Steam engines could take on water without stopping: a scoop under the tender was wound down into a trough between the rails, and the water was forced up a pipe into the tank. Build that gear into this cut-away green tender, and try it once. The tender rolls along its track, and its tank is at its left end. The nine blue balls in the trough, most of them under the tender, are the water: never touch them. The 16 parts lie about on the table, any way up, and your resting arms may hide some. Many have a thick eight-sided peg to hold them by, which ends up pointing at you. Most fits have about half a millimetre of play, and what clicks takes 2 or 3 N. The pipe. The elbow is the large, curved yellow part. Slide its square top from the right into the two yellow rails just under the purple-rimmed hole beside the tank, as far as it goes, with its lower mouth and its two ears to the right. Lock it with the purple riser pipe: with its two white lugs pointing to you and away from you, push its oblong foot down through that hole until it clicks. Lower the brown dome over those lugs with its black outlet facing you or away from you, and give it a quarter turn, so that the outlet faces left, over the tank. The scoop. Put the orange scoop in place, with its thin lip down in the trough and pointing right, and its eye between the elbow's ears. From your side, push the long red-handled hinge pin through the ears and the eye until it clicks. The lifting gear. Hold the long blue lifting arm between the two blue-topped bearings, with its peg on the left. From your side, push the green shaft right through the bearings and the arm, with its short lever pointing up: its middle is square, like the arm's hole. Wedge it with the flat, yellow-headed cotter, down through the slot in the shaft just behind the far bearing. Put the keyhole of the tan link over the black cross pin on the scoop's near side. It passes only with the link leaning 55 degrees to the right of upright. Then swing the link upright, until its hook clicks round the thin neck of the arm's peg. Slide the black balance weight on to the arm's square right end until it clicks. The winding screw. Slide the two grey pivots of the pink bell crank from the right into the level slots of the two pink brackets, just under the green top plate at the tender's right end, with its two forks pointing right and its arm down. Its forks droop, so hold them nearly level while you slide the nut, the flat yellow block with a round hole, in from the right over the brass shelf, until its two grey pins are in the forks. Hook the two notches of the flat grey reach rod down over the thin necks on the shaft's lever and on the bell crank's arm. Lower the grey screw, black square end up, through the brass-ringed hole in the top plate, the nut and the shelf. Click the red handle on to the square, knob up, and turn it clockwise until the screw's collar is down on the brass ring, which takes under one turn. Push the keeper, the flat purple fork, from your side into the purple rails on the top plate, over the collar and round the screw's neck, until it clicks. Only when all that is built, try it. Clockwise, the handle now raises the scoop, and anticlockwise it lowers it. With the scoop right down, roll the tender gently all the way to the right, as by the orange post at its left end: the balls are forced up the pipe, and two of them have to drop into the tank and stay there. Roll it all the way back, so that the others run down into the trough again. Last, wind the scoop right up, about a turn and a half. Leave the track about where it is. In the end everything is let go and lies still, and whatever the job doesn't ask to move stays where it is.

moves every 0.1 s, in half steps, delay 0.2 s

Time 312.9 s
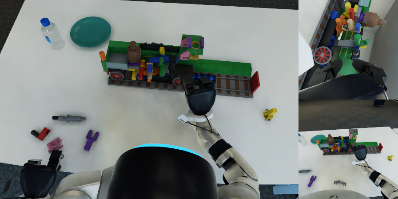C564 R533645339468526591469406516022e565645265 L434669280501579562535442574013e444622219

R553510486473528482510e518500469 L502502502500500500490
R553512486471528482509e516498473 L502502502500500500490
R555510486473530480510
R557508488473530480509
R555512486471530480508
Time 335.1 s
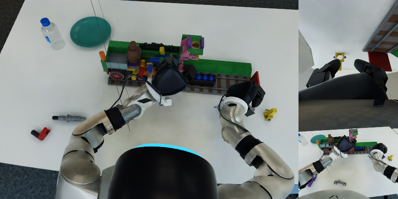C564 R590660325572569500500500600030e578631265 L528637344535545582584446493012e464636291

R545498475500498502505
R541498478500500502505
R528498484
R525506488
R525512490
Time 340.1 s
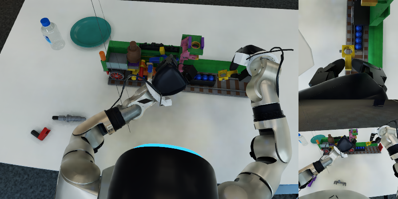C564 R569640344462592504509500600013e574621279 L528637344535545582584447494012e464636291

R459456536509502537490
R468462529508502529490
R473466524509502523490
R473466524509500519490
R475466522510500515490
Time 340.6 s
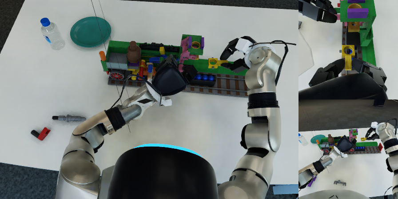C564 R562636349439579506512502599013e569618284 L528637344535545582584447494012e464636291

R479468519510500511490
R478470515509498507490
R476470516509498505490
R476472514508498503490
R476472514508500503490
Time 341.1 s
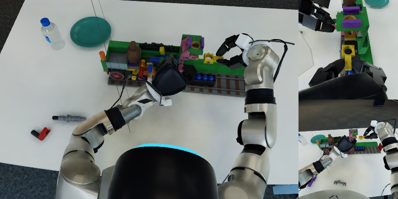C564 R558634351432573507512502599013e567618286 L528637344535545582584447494012e464636291

R482472513508500501490
R486472512510498499490
R489472510510498499490
R491474509508498499490
R489474510508498499490
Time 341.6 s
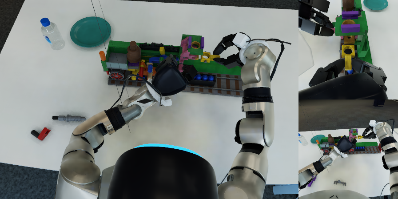C564 R557634352430571507513502599013e566617287 L528637344535545582584447494012e464636291

R491476509508498499490
R493484505506498499490
R494490503
R496492503
R498496502
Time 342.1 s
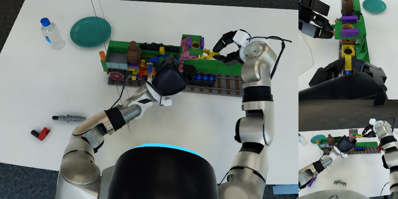C564 R555631353430571509512499599013e565617287 L528637344535545582584447494012e464636291

hold
hold
hold
R500500498501506496490
R499500496505512493490
R497500494503516495490
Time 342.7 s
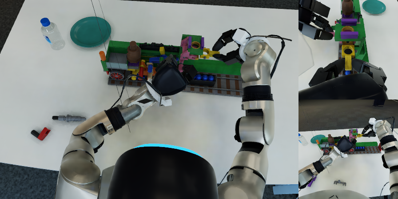C564 R555631353431571510513498599013e565617287 L528637344535545582584447494012e464636291

R501502494501520496490
R501502496500520498490
R499504494500520498490
R499506496500514498490
R500506498498508498490
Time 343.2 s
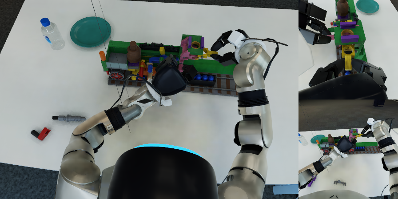C564 R553630352433572519523496597013e566619286 L528637344535545582584447494012e464636291

R504506499
R506506499
R506504499
R506502499
R506502499
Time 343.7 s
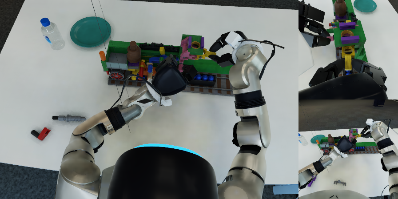C564 R552630352434572520526497597013e565620286 L528637344535545582584447494012e464636291

R504502499
hold
hold
hold
hold
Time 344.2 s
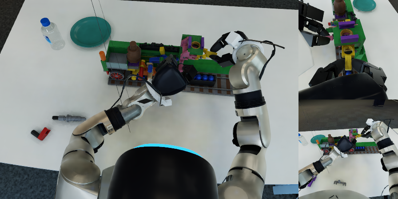C564 R553631352435573521527497596013e565620286 L528637344535545582584447494012e464636291

R498502500
R496500501500502502490
R494500501
R494500501
R496500499
hold
R497500496
hold
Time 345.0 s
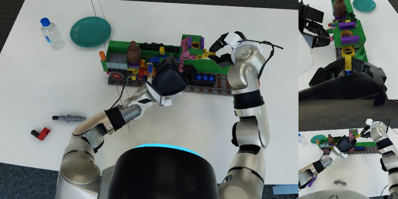C564 R552631352434572521527497596013e565620286 L528637344535545582584447494012e464636291

R498500498500498500490
R498502500500496500490
R498502502500492500490
R497500505500490500490
R495500505500488500490
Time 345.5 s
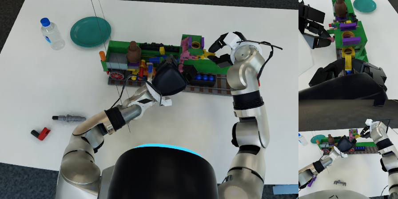C564 R552631352434572520526497597013e565620286 L528637344535545582584447494012e464636291

R493500507500486500490
R491500507500484500490
R491500507500484500490
R489500508500486500490
R487498506500488502490
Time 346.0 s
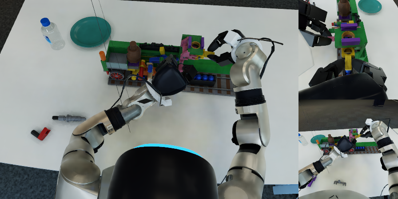C564 R551631353433573514517497598013e564619287 L528637344535545582584447494012e464636291

R486498504500492502490
R488498504502494502490
R488498502
R492496501
R494496501
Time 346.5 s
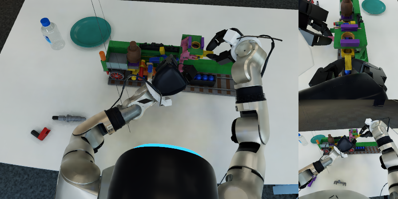C564 R551631354432573511513497599013e564618288 L528637344535545582584447494012e464636291

R496498501
R496498501
hold
hold
hold
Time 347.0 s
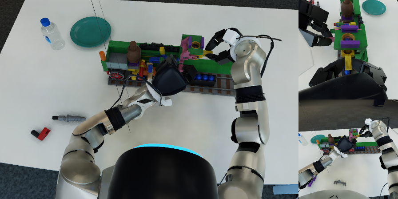C564 R550631354432572511512497599013e564618288 L528637344535545582584447494012e464636291

hold
R494500501
R488500502
R488500502500500498490
R490500501
R492500501
R492500501
R492500501
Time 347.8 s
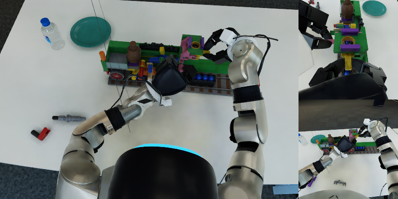C564 R548631354432572511512497599013e563618288 L528637344535545582584447494012e464636291

R490500501
R490500501
R490500501
R490500501
R492500501
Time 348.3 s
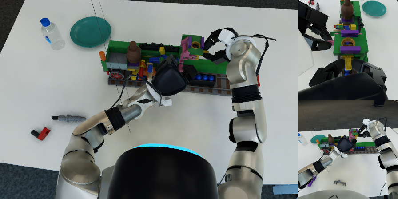C564 R547631354432572511512497599013e562618288 L528637344535545582584447494012e464636291

R494500501
R494500501
R494500501
R494500501
R500500500
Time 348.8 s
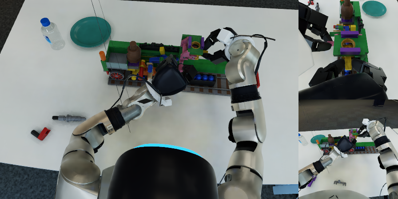C564 R546631354432573511513497599013e562618288 L528637344535545582584447494012e464636291

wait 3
R500500498
R502500498
R502500498500500500517
R502500498500500500517
R502500498500500500514
R506504499498504500509
R508504499498504500507
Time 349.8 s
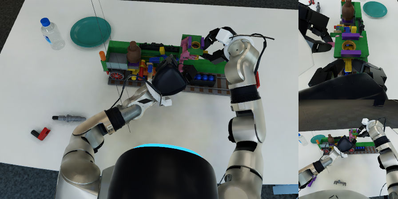C564 R546630354432573511511496599018e562618288 L528637344535545582584447494012e464636291

R508504499498504500506
R508504499498502500506
R506504499498502500506
R518488495498502500506
R531472493498502500505 L502498502
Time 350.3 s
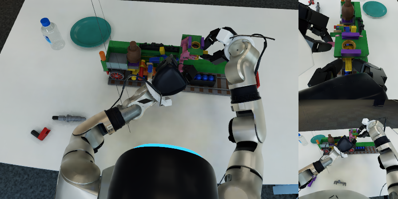C564 R546631354432573511512496599020e563618288 L528637344535545582584447494012e464636291

R540476468489500494505 L502500502500500500518
R537488446480498487505 L502500502500500500518
R518496457484496488505 L502498502500500500514
R514514456478498487505 L493488483500502500509
R518526445471498482505 L487480464498502500507
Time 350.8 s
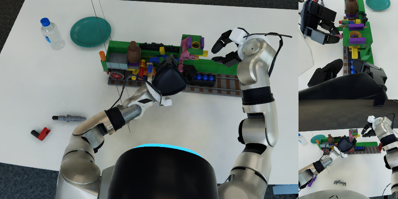C564 R554627347437577504512505599021e568616286 L528637344535545582584447494018e463636291

R518520455476500485505 L491480465500502498506
R518522455473498484505 L488492457486502500506
R523528448469498480505 L479506451472500502506
R534530441464500475505 L474516445460500502507
R532534443462500475505 L478518449456500500507
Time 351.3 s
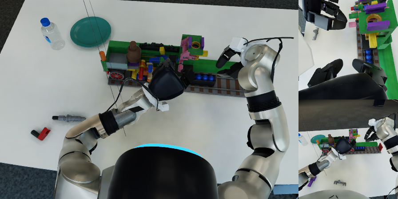C564 R558632336447584486512524596021e572615282 L524636336533552578586448498020e458636289

R533534449460500476505 L477522451454500501509
R536532454460500476505 L477524451454502501508
R539530460462498475505 L475526451454502501509
R541530464462500475505 L477526453454500501508
R542528470462500475505 L475526453454500503510
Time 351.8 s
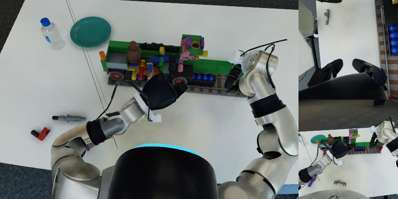C564 R565640324463584459517549585021e575613280 L519642326532577556586452516024e451637284

R543528476462500473505 L475526453454500503509
R544528481462500473505 L473526453454500503507
R547528487462500473505 L475526453454500503506
R533518493475502483505 L473526453454500503505
R521506495489502492505 L473526453454498503505
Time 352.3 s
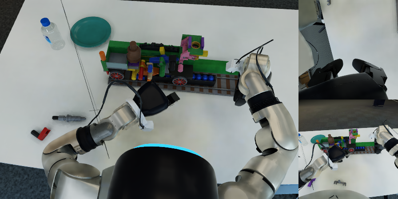C564 R573647319480574436527567569021e573612282 L513648315529592526588464531029e446637279

R510498499497502496505e500484502 L473528453454498503505
R506496501500502498505e500482502 L475528453454498503505
R502498500500502500505 L473528453452500503505
R502502500500502500505 L473526453452500503505
R504500501500502500505 L481516468470500500505
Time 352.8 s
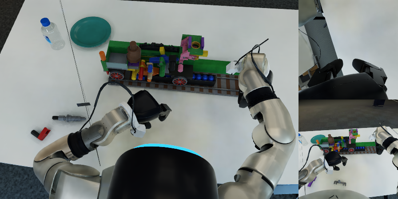C564 R575648318483571431529570565021e571611284 L507655305526596492588479542029e442636275

R502500502500502500505 L486516472474500500505
R500500500500500500505 L486516472474500502505
R498498500502500500505 L482518470472500504505
R500496502502500500505 L485514480480498503505
R500498502500500500505 L488512484482498503500
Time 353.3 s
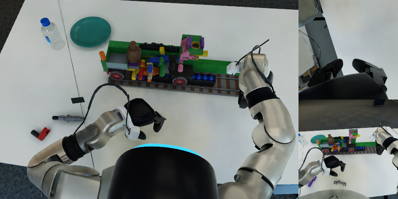C564 R576648318482571431530570565021e571611284 L504658299525592471588490546029e440636272

R500498500500500500505 L490512485484498502500
R500500500500500500505e500488500 L488514484482498503500
R500500500500500500505e500486500 L488514484484500502500
R500502498500500500505 L488512486484500502500
R502504498498502500505 L488512486484500502500
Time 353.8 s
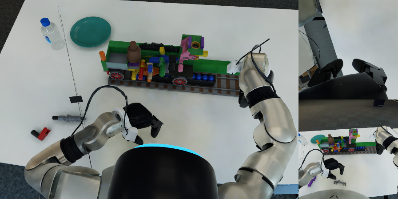C564 R576648319483571432530570565021e571610284 L502660296524589461588496547030e439636271

R502502500500500500505 L490510487488498502500
R500502500500500500505 L493506491492498501500
R500500498500500500505 L495504495
R500500500500500500505 L495504497
R500498500500500500505 L495504497
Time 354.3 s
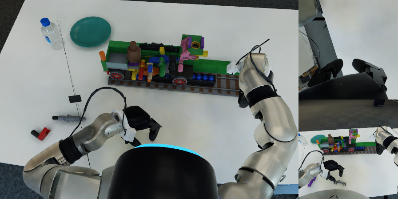C564 R576648319482571432530570565021e571609284 L501661294524586455588500547030e438635270

R500498502500500500505 L495504497
R498498502500500500505 L496502499
R500498502500500500505
R500498500500500500505
R500500500500500500505
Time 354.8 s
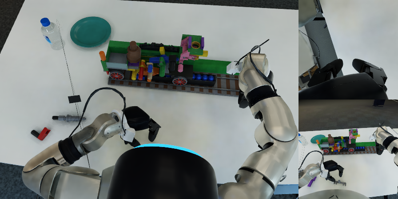C564 R576648319482571432530570565021e571609284 L500662294524586455588500548030e438635270

R500500500500500500505
R500500500500500500505 L503512493
R500500500500500500505 L506522487
R500500500500500500505 L508528487
R500500500500500500505 L508524489
R500500500500500500505 L505514493
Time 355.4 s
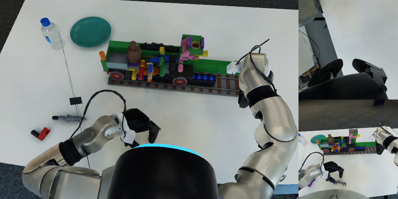C564 R576648319482571432530570565021e571609284 L501665292524585454588501548030e438636269

R500500500500500500505 L505512495
R500500500500500500505 L507512495
R500500500500500500505 L507514493
R500500500500500500505 L507516491
R500500500500500500505 L507516491
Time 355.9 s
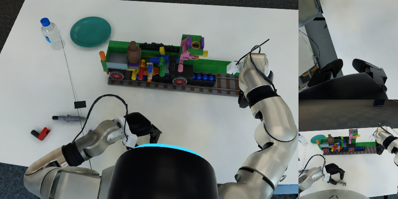C564 R576648319482571432530570565021e571609284 L502668291524585454588501548030e439637267

R500500500500500500505 L505510493502502500468
R500500500500500500505 L504504497502502500468
R500500500500500500505 L504502497502502500480
R500500500500500500505 L502502498502500500490
R500500500500500500505 L502502500502500500491
